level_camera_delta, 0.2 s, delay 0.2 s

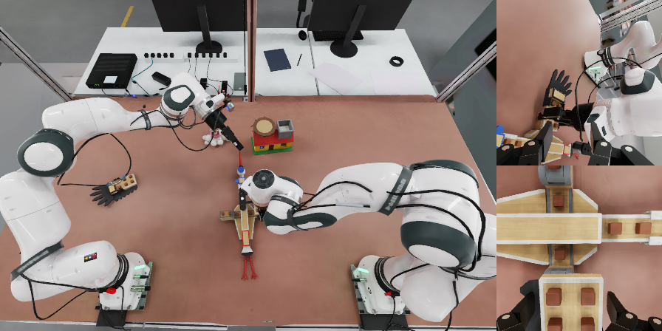R 52 981 264, 1 100 -1, -8 1 100, 83. L -40 745 451, 65 46 -60, 11 -85 -52, 46. Camera 1046, -1 90 44, 100 1 0

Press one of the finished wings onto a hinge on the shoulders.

R497493501500500500501 L500500500500500500501
